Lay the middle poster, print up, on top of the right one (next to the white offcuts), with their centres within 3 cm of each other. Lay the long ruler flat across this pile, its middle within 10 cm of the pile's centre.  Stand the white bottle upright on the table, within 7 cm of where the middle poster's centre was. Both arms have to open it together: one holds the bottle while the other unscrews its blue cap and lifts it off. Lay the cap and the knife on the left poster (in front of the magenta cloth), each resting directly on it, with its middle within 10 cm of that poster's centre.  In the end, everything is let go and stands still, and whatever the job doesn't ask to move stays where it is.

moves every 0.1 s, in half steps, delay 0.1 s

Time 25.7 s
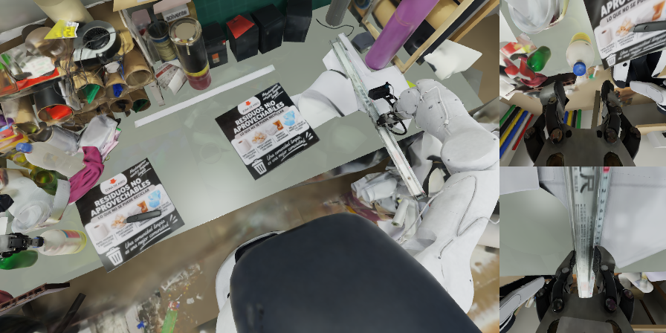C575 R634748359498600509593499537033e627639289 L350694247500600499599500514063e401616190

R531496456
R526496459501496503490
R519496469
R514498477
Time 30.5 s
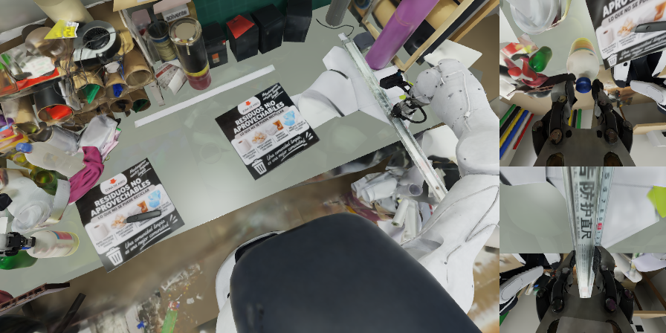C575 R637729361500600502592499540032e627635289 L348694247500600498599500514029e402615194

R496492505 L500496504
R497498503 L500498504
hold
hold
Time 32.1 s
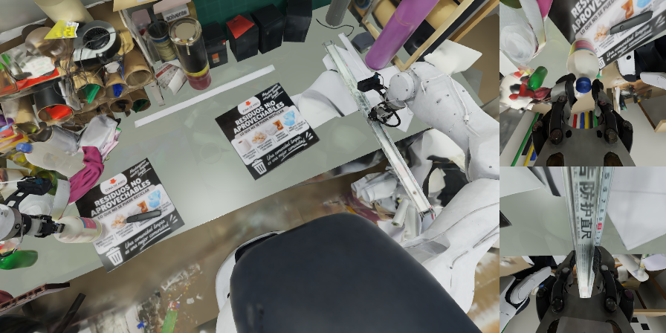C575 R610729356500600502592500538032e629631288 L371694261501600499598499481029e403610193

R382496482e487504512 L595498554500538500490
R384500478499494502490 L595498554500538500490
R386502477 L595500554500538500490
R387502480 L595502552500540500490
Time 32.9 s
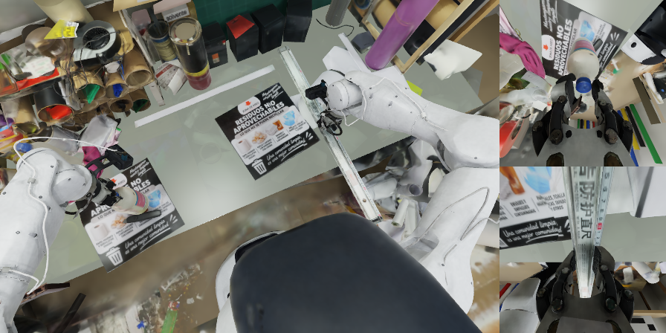C575 R565728349499600503592500540032e614631297 L410694283500600499574500433029e410605209

R387504475 L594502551500538500490
R387502475500496500490 L594502551500536500490
R389500480 L593502553500536500490e526516558
R389500480 L591502552499538502490e528524559
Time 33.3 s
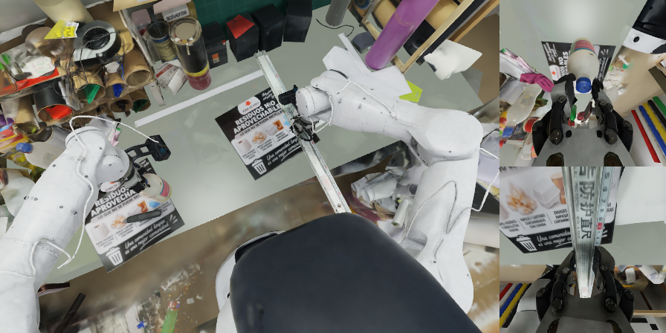C575 R542728344499600503591500541032e601634301 L429694294500600499553500415029e416605221

R397518482 L595502554500536500490
R405534485e429540510 L595502554500536500490
R446558489e453552504 L591500552500536500490
R477574493 L591502552500536500490
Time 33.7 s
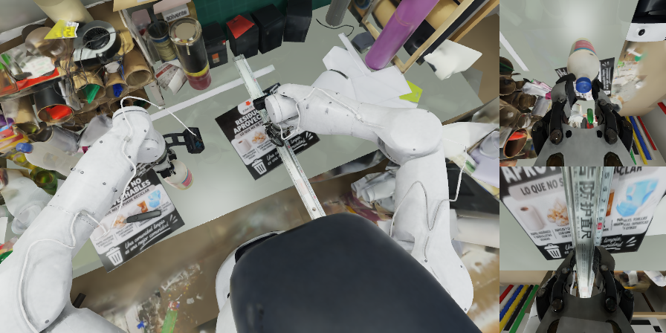C575 R524734341499600503591500542032e588639304 L448694304499600499528499404029e424609233

R501568498 L569518541503528499490e534538544
R501550498 L550536531501518498490e520548534
R500532500 L523546512498508499490
R501526503 L507544503
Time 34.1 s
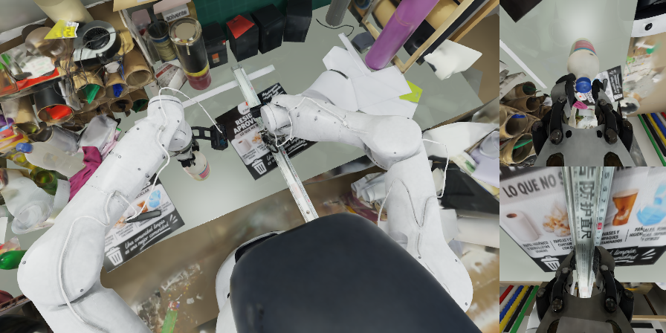C575 R524745341499600502591500541032e585645304 L459700311499600499513499401029e430615241

R501514503 L498532499
R501504503 L498522499
R500500500502498501540 L500510500
R500500500502498501540
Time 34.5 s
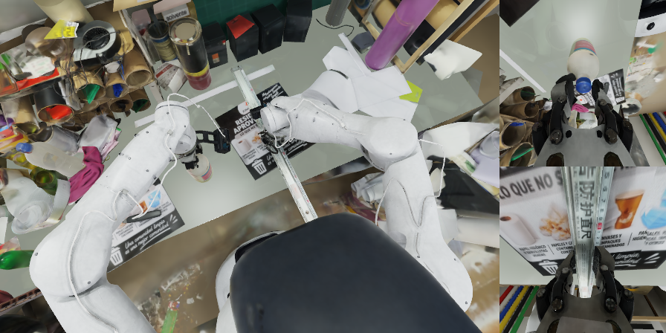C575 R524747341499600503591500541037e584647303 L459705310499600499513499401029e430618242

R502500501500498500534
R501502503500500500514
R502502501
R501500498
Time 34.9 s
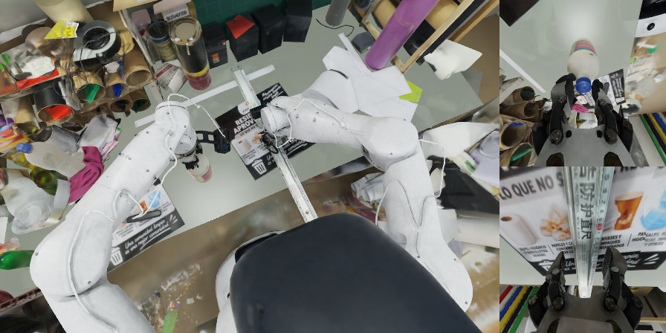C575 R524747341499600503591500541071e584647303 L459705311499600499513499401029e430618242

hold
hold
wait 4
R497480497
R493460491
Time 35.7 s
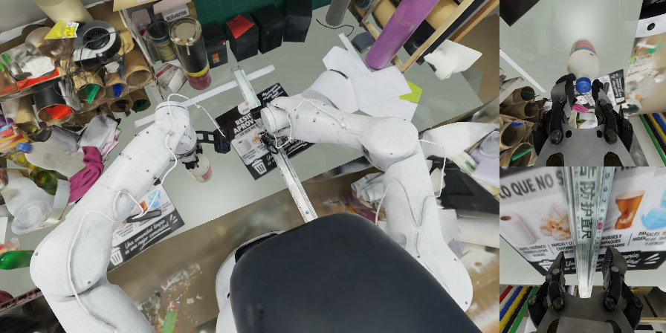C575 R524746341499600503591500542071e586645303 L459705311499600499513500401029e430618242

R483428482505496504500
R475410472507494509500
R458430461522486524509
R446460452536478539509
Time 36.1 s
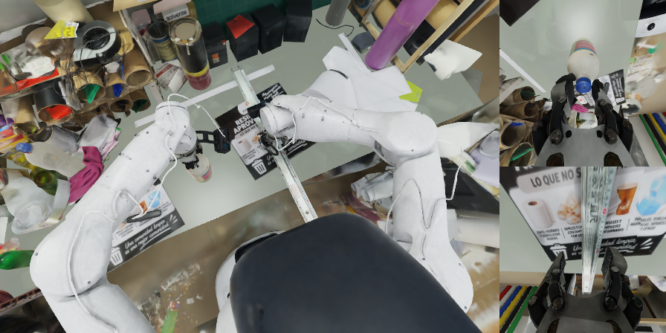C575 R518731337490599513589503546074e593641303 L459705311499600499513500401029e430618242

R447484433536474543513
R450494432536474543509e576554473
R452498433535474540512e562560471
R453502431533474540508
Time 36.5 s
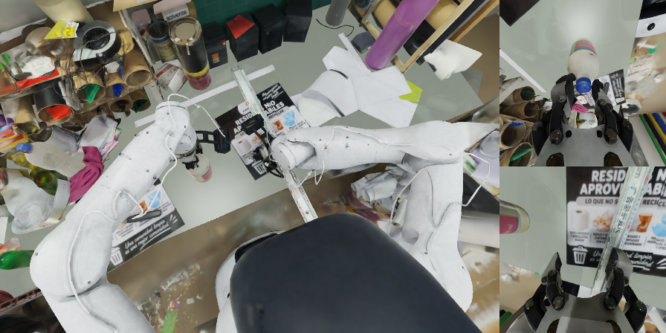C575 R507728326456582536576512564090e608648299 L459705311499600499513500401029e430618242

R452502433535474542512
R456504432535476540508
R459508431534476538512
R456508432534476538508
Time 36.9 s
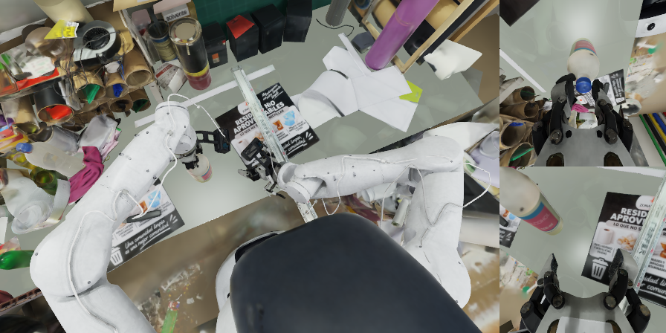C575 R496724315426551545558512581104e613658294 L459705311499600499513500401029e430618242

R455510436536476539512
R454512438536476539508e475572477
R438520462526480530508e453572483
R422526485519486523505
